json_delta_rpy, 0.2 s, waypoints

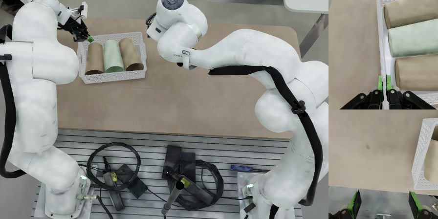R 555 41 167, 34 6 -94, -17 99 0, 83. L 605 381 65, 3 -57 -82, -99 -15 7, 8. Camera -230 24 1123, 43 0 -90, 5 -100 2

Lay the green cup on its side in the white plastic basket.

{"right": {"position": {"x": 0.1, "y": 0.0, "z": 0.0}}, "left": {"position": {"x": -10.9, "y": 34.4, "z": 4.7}, "rotation": {"roll": -0.4, "pitch": -0.1, "yaw": -0.5}, "grip": 0.00}}
